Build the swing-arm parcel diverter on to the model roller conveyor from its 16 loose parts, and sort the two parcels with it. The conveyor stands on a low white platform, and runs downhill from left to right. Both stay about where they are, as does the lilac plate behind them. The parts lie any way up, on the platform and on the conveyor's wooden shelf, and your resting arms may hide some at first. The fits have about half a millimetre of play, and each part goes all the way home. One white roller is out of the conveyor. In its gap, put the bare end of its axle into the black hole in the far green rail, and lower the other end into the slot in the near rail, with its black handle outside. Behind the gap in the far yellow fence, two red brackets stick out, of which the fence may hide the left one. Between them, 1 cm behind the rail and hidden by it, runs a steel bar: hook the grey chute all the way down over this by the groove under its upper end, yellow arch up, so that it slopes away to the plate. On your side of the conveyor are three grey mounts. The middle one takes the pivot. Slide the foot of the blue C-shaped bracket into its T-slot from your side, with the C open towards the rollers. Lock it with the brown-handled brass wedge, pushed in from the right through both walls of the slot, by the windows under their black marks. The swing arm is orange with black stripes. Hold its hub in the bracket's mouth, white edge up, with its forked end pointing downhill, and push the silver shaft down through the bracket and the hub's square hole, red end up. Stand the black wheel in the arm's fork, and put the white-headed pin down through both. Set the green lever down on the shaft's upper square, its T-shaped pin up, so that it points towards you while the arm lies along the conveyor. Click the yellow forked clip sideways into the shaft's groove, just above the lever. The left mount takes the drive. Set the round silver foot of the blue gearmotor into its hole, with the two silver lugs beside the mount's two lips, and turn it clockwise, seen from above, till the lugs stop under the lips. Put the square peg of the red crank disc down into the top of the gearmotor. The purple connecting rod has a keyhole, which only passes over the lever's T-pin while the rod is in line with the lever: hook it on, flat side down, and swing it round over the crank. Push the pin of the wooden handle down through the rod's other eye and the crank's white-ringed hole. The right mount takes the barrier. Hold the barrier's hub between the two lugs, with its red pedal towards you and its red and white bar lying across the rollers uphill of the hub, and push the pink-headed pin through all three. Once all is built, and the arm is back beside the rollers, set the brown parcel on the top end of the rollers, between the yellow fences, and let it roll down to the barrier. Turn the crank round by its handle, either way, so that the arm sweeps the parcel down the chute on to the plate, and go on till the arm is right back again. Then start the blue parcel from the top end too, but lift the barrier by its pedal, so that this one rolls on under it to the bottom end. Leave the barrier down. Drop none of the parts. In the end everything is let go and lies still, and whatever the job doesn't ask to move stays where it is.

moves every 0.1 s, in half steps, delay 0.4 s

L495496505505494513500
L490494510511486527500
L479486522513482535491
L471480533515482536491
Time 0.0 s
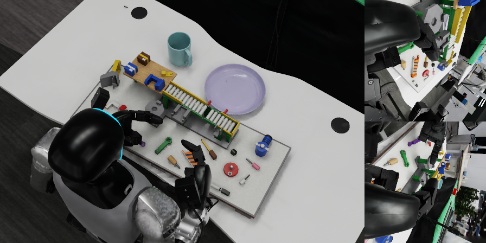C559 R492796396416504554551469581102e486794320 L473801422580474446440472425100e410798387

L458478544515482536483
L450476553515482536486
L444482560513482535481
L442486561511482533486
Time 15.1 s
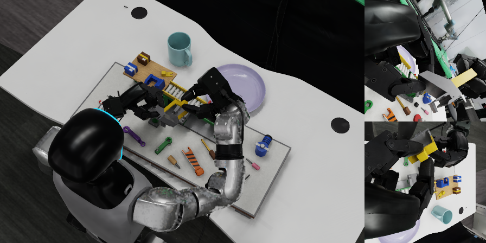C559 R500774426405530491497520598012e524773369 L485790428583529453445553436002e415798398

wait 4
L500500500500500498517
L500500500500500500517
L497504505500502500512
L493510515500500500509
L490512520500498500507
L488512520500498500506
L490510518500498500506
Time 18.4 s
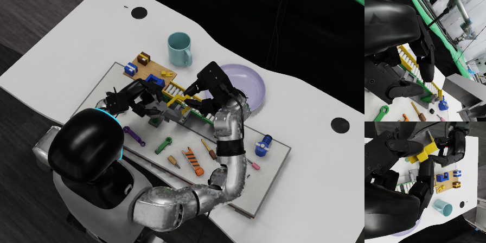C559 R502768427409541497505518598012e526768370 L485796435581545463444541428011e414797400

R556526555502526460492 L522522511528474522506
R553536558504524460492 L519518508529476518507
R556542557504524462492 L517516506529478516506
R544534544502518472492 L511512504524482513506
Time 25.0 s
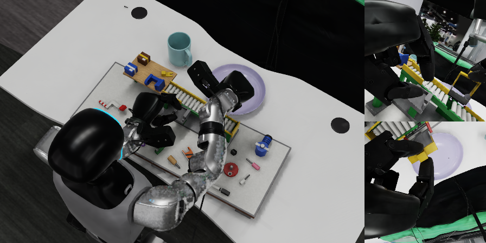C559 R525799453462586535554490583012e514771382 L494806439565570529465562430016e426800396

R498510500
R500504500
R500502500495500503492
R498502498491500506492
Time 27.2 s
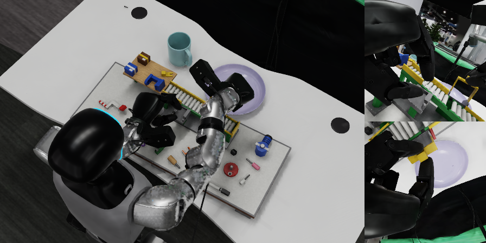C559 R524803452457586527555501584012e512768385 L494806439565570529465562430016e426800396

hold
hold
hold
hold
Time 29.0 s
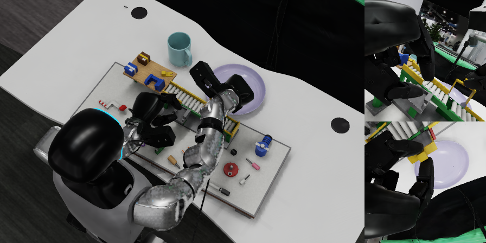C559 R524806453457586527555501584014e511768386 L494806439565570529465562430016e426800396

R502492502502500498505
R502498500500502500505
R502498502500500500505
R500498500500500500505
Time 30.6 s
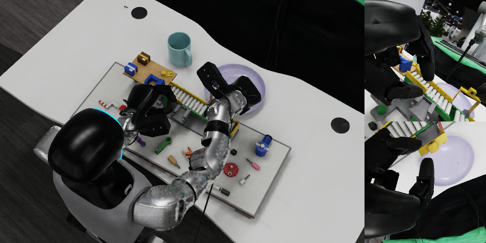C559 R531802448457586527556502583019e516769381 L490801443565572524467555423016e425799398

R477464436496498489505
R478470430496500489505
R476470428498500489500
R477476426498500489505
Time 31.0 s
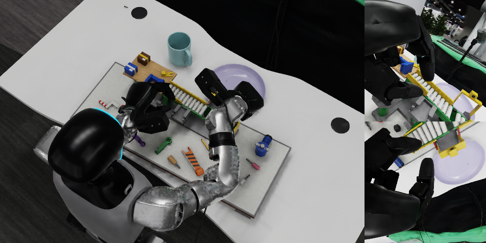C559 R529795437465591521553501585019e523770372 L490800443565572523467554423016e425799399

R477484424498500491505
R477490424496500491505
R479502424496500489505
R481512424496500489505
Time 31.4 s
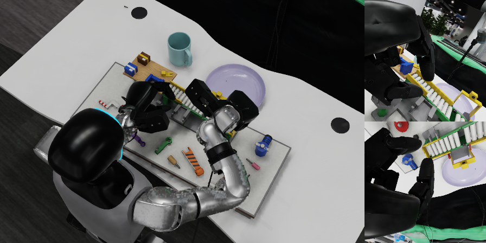C559 R525790424471594517552501586019e528768364 L490800444565572523467554423016e425799399

R483516427499500487505
R490522439503502484505
R495532446504502480505
R495544446501500484505
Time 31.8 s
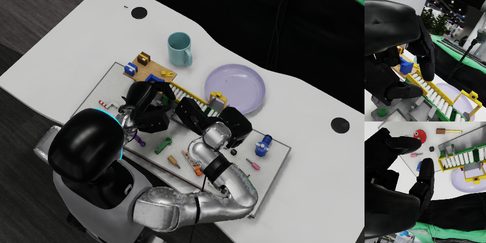C559 R520792409475596510550504587020e531767357 L490800444565572523467554423016e425799399

R497552454501500484505
R500560463499500485505
R500566471499498485505e457554440
R503570478497498487505e451554443
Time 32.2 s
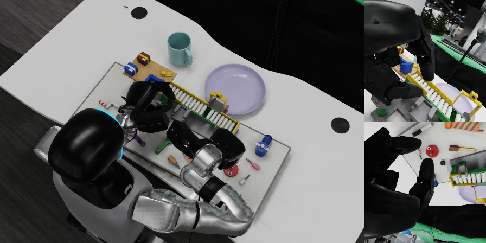C559 R518799398482598507550503587021e528775349 L490800444565572523467554423016e425799399

R508562489499498485505
R515548497501500486500
R509544494498500489500
R508532493497502493500
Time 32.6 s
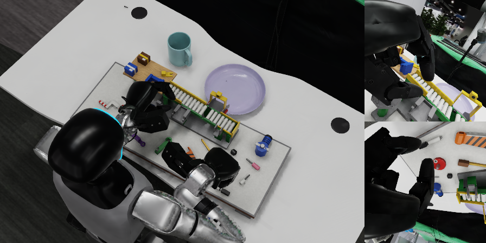C559 R516812391488599504548502587021e523783340 L490800444565572523467554423016e425799399

R507526495497502495500e475518484
R505526495497502495500e475518484
R509522496497502493500
R511518498500500492500
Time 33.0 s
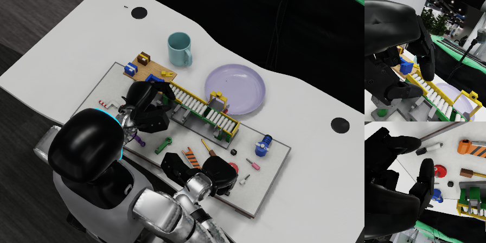C559 R517819391495600504547499588021e518788335 L490800444565572523467554423016e425799399

R507518495497500493500
R503522495
R503520495
R501518494496502497500
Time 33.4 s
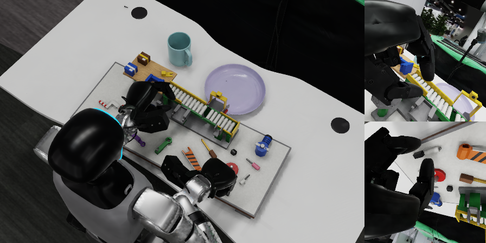C559 R518823392498600503547499588021e515790334 L490800444565572523467554423016e425799399

R502512492
R502508492
R502504492
R501502494
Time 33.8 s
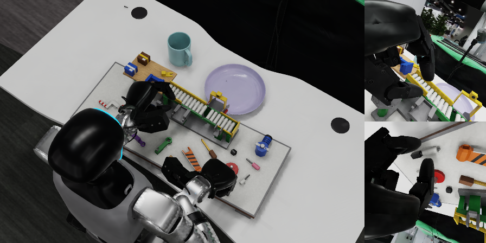C559 R518826392499600502547499588021e514791335 L490800444565572523467554423016e425799399

R502502492
R500502492
R501502494
hold
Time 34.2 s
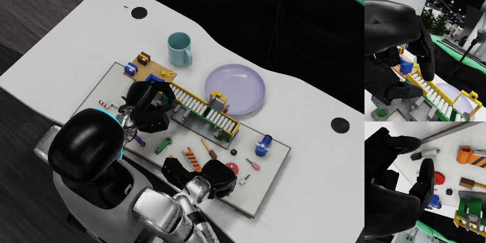C559 R518826392500600501547499588021e514791335 L490800444565572523467554423016e425799399

hold
hold
hold
hold
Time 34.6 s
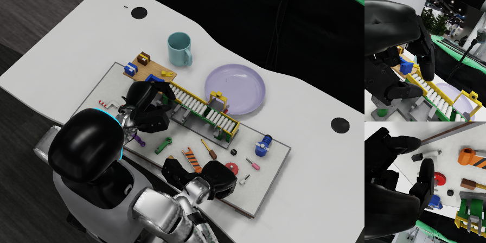C559 R519826391500600501547499588021e514791334 L490800444565572523467554423016e425799399

R505506507500502500500
R509512514500504500500
R510514512
R508516510498504502500
R509516508
R507514508498504502500
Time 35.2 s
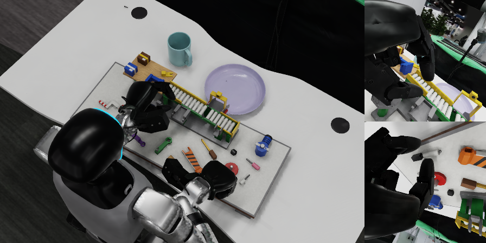C559 R519827392500600501549499587021e513791335 L490800444565572523467554423016e425799399

R505514505
R503514505
R504512503
R502512502
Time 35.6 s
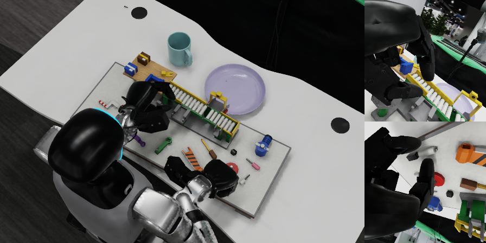C559 R520829394500600501550500587021e512792336 L490800444565572523467554423016e425799399

R500514500
R500514500498500502493
R500510498498500502493
R500506500500500500480
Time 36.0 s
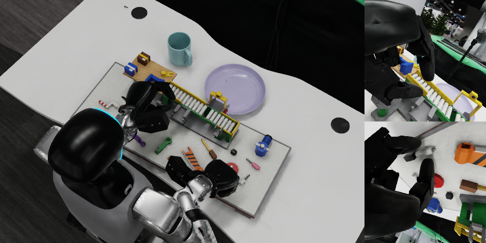C559 R521831394500600500551499586021e512793337 L490800444565572523467554423016e425799399

R498504500500500500482
R498504500498500502491
R498504500498500502495
R498504498498500502495
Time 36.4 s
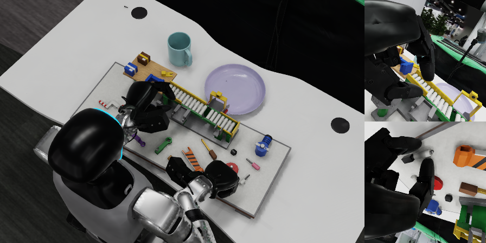C559 R521833394500600500551499586011e511794337 L490800444565572523467554423016e425799399

R498504498500500502495
R498504498
hold
hold
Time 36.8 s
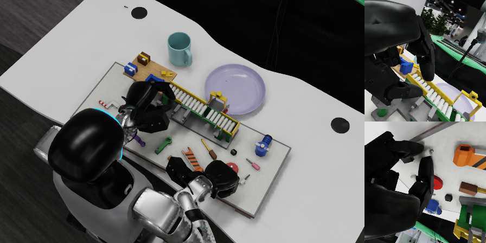C559 R521833395501600500551499586009e511794337 L490800444565572523467554423016e425799399

R498502498
R498502498
R498502498
R498502498
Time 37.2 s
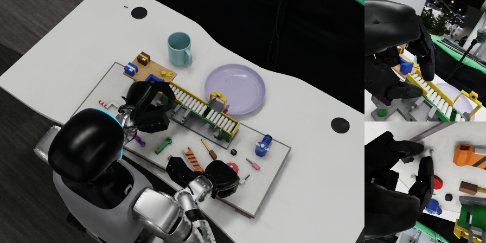C559 R521833395500600501551499586009e511793337 L490800444565572523467554423016e423799400

R498502498
hold
R498502498
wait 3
R498494498 L489500504492512498500
R498486498 L478502506486524499500
R500466500 L457504511480532496500
R503448507 L444504515478534495500
R503442515515488487495 L435504519479534494500
R497452516523476478495 L434502521479534494500
R490456518528468475495 L447500518479534494500
R484452525532464474495 L458496516479532494500
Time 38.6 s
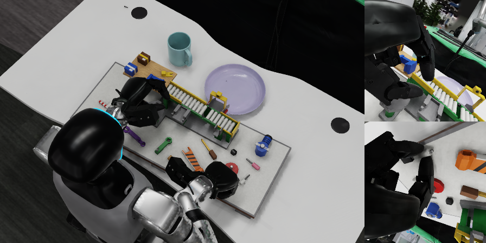C559 R520830393497600497551504586009e513792336 L482802445567574505454546424016e416796403

R479444532532464474495 L477496512485520493500
R472442535532464474495 L488494510493506494500
R467436540532464474495 L494492507
R463434539532464474495 L494492507
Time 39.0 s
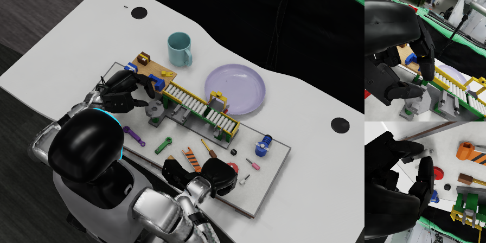C559 R519824394507599508537490592009e515790333 L473804448565573481438537431016e408792406

R458430542532464474495 L496492507
R456428544532464474495 L497492505
R452426543532464474495 L497494505
R450426543532466476495 L497496504
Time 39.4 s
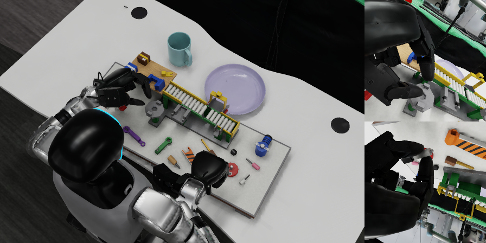C559 R514816399516595525515473595009e516788332 L472804448566572476436536432016e407791407

R465448529524476485495
R465448529522476484495
R460440533525472481495
R468448528522478484495
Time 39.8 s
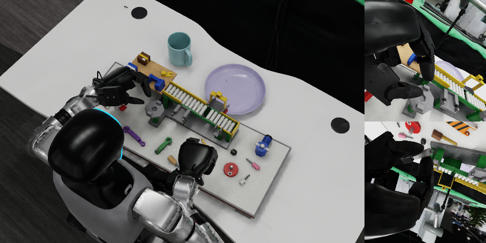C559 R506805406522588543490458590009e517788335 L471803449567571477437537431017e407790407

R466452526521478486495
R461444531526472483495
R456434536531466478495
R457440532529466479495
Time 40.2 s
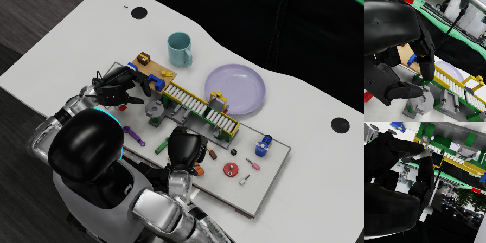C559 R500798411523581554474451583009e519788339 L471803449567571477437537431017e407790407

R469456522521476486495
R474464517519478490495e503498513
R476466517519478488495e504496511
R480464518521480488495
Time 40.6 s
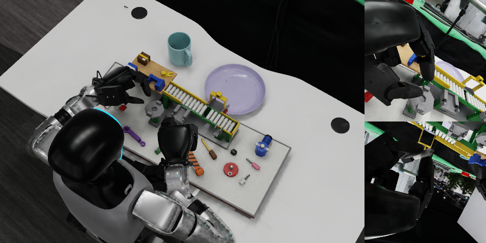C559 R494790416521571567455446571009e520787343 L471803449567571477437537431017e407790407

R487470516516486491495
R489474512516486491495
R489474512518484492495
R490474510519484490495
